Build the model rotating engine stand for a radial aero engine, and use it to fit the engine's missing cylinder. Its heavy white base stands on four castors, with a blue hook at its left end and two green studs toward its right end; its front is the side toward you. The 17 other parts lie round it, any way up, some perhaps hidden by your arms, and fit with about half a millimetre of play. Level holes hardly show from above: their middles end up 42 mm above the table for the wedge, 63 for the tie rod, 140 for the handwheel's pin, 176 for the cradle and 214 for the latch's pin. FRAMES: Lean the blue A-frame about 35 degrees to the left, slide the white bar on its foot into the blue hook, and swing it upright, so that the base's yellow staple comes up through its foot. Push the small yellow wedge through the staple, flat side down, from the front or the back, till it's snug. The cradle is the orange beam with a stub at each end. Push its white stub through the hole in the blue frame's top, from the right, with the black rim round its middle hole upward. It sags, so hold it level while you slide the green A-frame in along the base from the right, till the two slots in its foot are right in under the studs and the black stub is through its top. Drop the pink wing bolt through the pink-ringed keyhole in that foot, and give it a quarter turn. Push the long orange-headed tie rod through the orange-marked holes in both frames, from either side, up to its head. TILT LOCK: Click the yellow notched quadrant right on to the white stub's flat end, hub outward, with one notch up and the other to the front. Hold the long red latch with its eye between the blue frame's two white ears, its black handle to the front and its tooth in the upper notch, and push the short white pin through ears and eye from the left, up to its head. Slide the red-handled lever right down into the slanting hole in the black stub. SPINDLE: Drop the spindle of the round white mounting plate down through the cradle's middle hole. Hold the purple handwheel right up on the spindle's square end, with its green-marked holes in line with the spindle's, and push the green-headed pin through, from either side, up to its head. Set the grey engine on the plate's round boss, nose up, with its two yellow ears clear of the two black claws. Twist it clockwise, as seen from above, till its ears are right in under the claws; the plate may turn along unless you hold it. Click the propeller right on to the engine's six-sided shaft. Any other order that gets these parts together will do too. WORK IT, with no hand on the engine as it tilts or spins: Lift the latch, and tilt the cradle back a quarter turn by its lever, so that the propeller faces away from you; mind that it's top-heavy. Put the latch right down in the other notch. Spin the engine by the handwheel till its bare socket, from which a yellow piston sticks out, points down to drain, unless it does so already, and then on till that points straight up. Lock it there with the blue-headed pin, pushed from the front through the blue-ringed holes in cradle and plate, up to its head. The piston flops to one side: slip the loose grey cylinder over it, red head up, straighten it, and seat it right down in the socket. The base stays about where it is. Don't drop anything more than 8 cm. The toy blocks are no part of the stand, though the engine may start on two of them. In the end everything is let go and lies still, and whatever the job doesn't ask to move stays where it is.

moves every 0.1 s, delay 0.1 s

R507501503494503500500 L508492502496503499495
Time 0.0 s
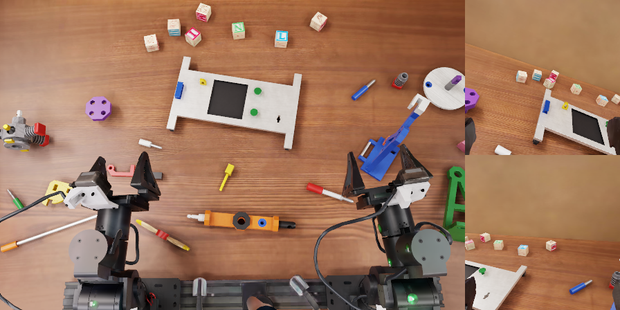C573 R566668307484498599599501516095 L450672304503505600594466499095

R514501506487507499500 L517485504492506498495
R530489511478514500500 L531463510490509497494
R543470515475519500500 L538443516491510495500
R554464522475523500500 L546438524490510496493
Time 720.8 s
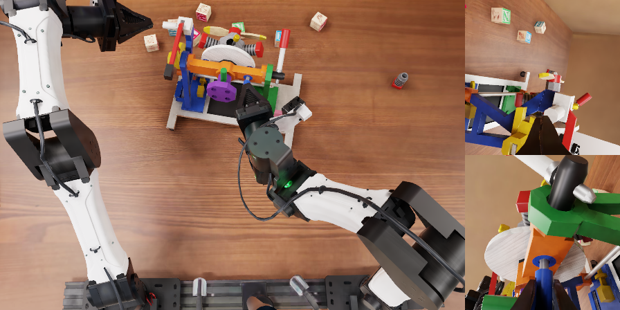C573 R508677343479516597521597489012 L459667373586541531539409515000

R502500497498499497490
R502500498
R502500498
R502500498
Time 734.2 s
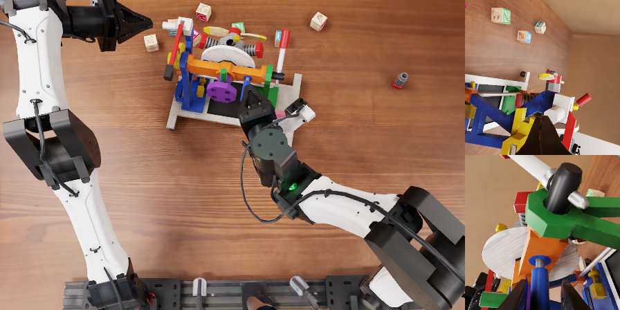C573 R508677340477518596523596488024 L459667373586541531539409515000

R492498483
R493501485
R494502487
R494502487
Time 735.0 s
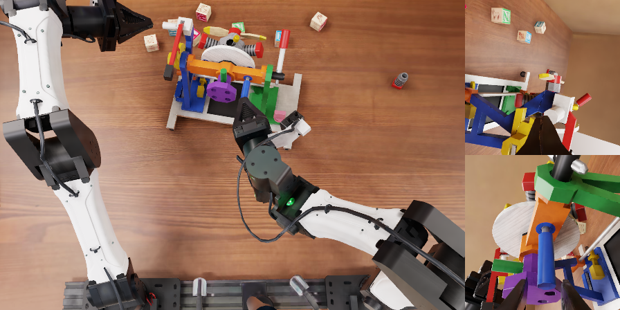C573 R506676333477517596523597488024 L459667373586541531539409515000

R495502494
R495502495
R495502495
R495502495
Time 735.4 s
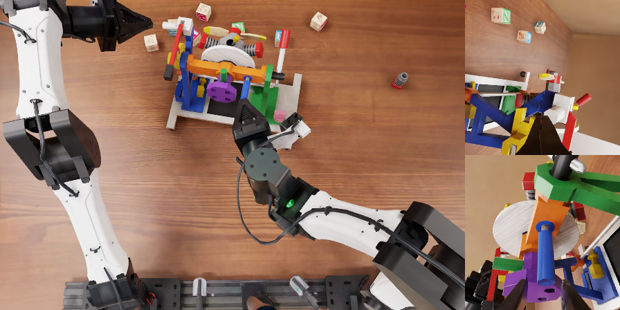C573 R506676333478517596523597488024 L459667373586541531539409515000

R496502496
R498501498
hold
hold
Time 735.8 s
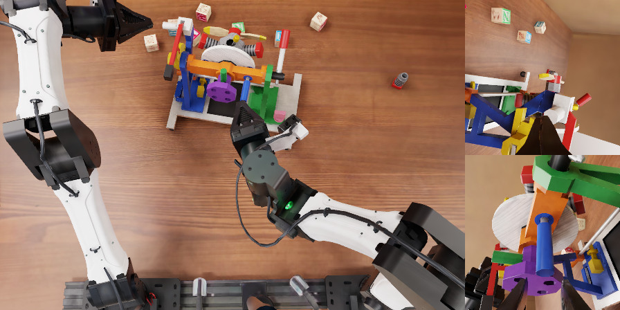C573 R505676332477518596523597488024 L459667373586541531539409515000

hold
hold
R500500499501500500476
R500500499501500500476
R500499500501500500494
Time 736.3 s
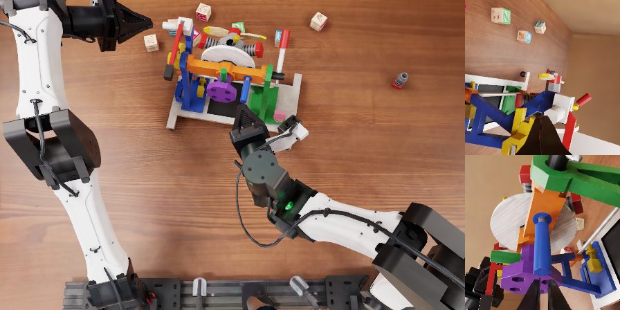C573 R505677332477518596523597488000 L459667373586541531539409515000

hold
hold
hold
R500499504
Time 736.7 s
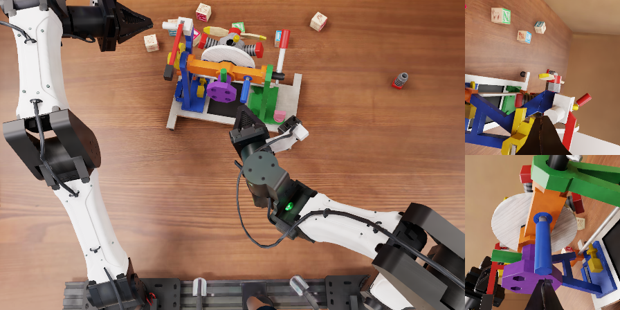C573 R505676332476517596522597488000 L459667373586541531539409515000

R501499507
R501500508
R501500509
R500500509
R501500510
R500500510
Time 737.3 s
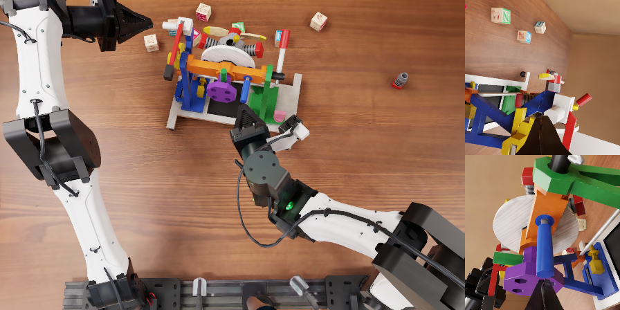C573 R506676332477517596522597488000 L459667373586541531539409515000

R499500510
R498500510
R498500510
R498500511
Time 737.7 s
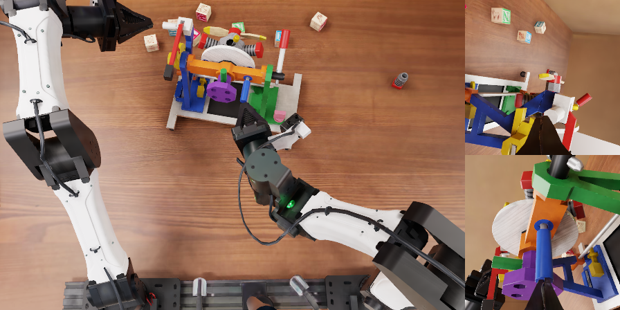C573 R506676333477517596522597488000 L459667373586541531539409515000

R497500512
R499500512500500499500
R500500512
R501500512500501500500
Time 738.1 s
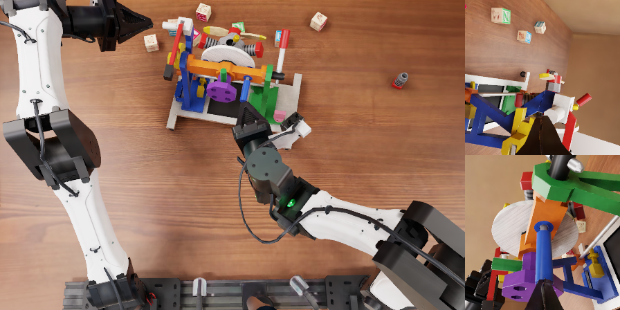C573 R506676333477517596522597488000 L459667373586541531539409515000

R502499512500502500500
R501499511
R501498511
R501499511
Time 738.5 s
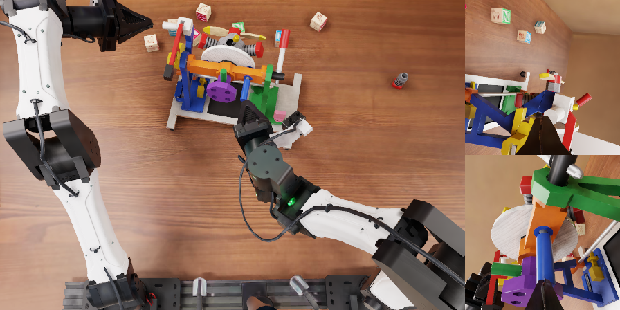C573 R507676334478517596522597488000 L459667373586541531539409515000

R500499510
R499499509
R499499509
R499499509
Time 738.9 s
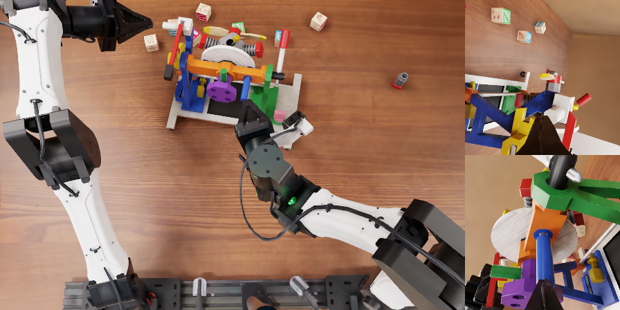C573 R508676335478517596522597488000 L459667373586541531539409515000

R499500507
R498502504
R499502504
R500502503
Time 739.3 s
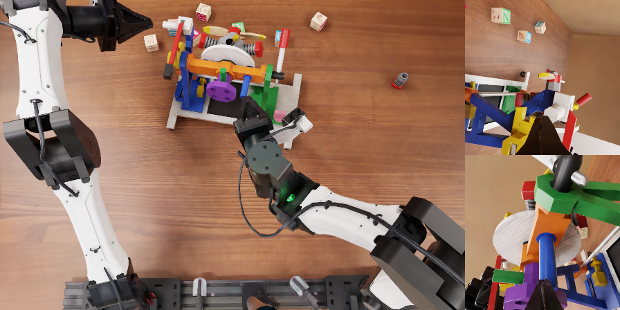C573 R507676336479516596522597488000 L459667373586541531539409515000

R501501503
R501500503
R501500503
R501500503
R501500503
R501500503
R501499503
R501499503
R502499491500501497514
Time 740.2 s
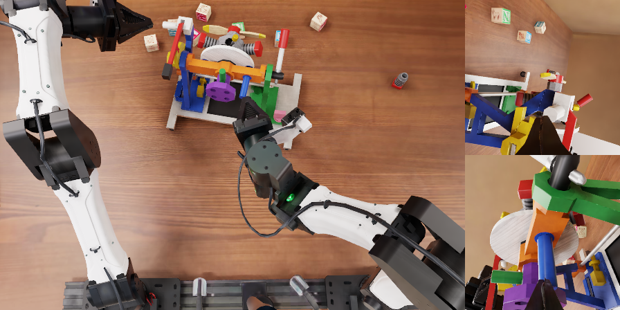C573 R507676336478517596522597488000 L459667373586541531539409515000

R503499478499501494509
R522499484496503483511
R543494492495505474500
R558493506493506468510
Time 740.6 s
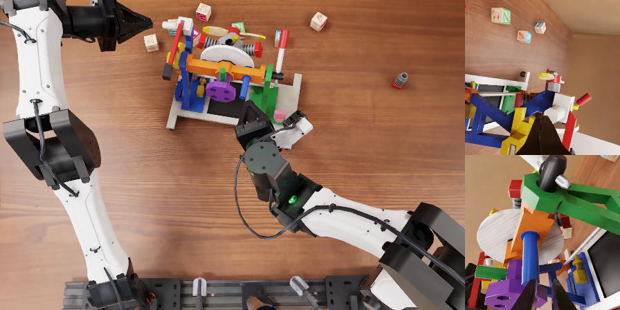C573 R512678334483527595538590481014 L459667373586541531539409515000

R564494517491505466507
R561494522489502468511
R556490523488498471508
R556492521486496473511
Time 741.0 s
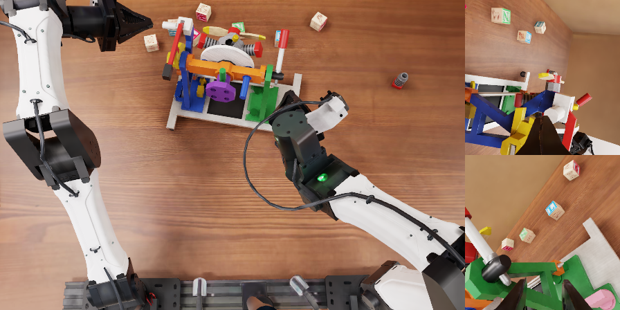C573 R537681342506546588566565462029 L459667373586541531539409515000

R556494519484494475508
R557497517482493478511
R558502516480492480508
R558511515477490483508
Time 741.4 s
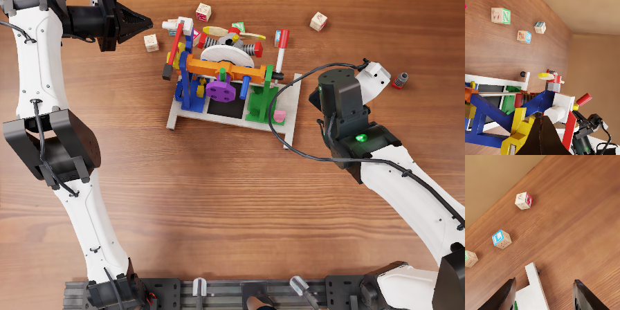C573 R561681349520562576578537449043 L459667373586541531539409515000

R558517513476489485505
R557521514477489489500
R556524514478488492500
R551531516481488495500
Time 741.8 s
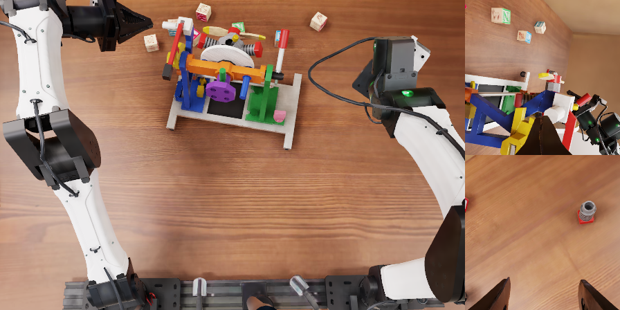C573 R585689354526579556583511446048 L459667373586541531539409515000

R546536517484488497500
R532538517488490498500
R521536517492491499500
R508526514496493500500
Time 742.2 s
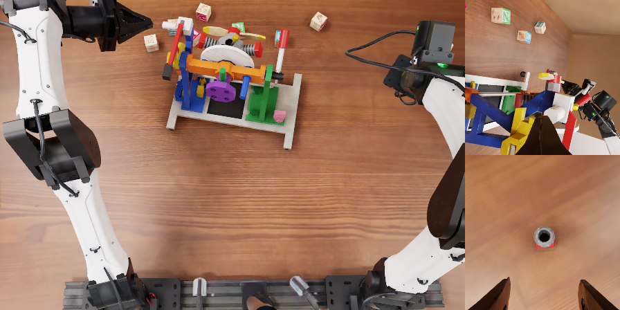C573 R601703359524587544587501450048 L459667373586541531539409515000

R503517513499495500500
R499506509501497500500
R497500506502498499500
R496498503
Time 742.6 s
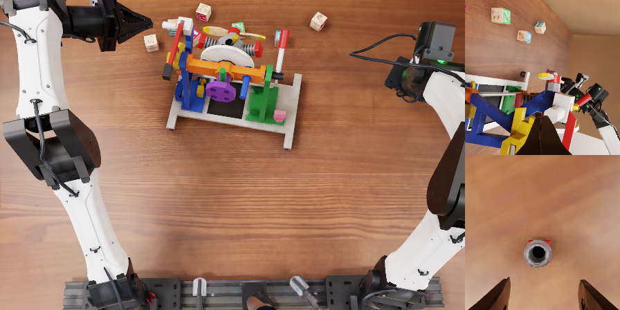C573 R602708362523587543588500453048 L459667373586541531539409515000

R496498502
R495498501
R495499501
R495499500
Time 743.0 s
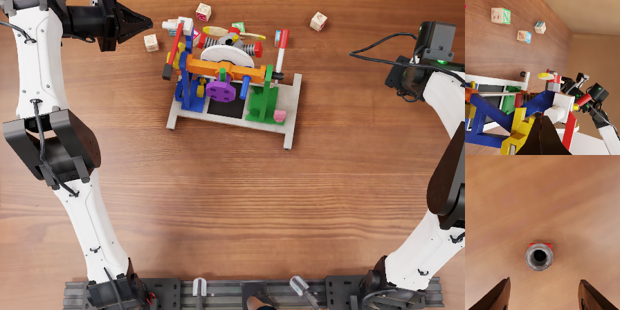C573 R603707362523587544588500453048 L459667373586541531539409515000

R497499499
R498500498
R498500498
R498500498
R498500498
R498500498
R498499499
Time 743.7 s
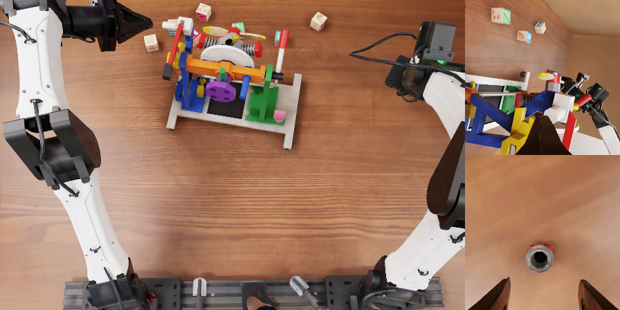C573 R603708362523587544588500453048 L459667373586541531539409515000

R498499499
R499498500
R500497500
R501497500
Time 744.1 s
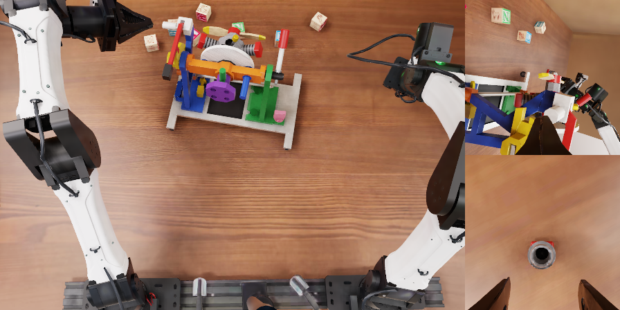C573 R602708362523587544588500453048 L459667373586541531539409515000

R501497501
R501497501 L506502500
R500497501 L510504500
R500497501 L511502497
R500497501 L514492494
L514484494
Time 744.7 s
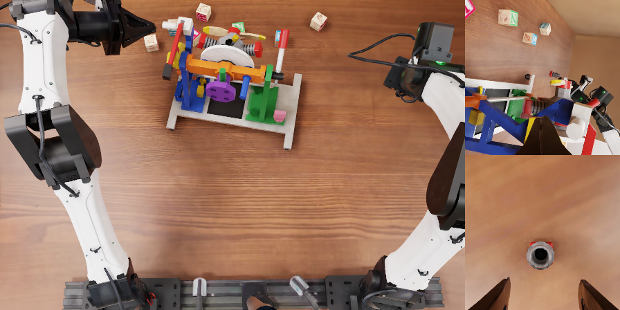C573 R602707362523587544588500453048 L461673374586541531538409516000

L512483494
L510485494
L509488495
L510488495499501500500
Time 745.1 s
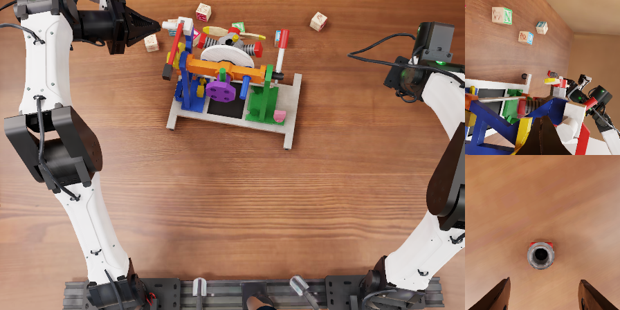C573 R602707362523587544588500453048 L463671374586541531538409515000

L510488494
L509486495
L509486497502501500500
L509486496
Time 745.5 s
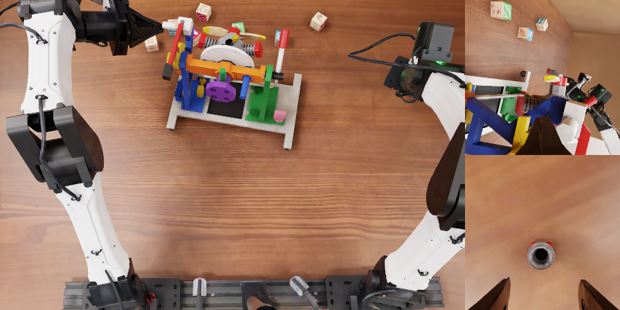C573 R602707362523587544588500453048 L464671373586541530538409516000

L508486496
L507486495
L506486495
L506486495
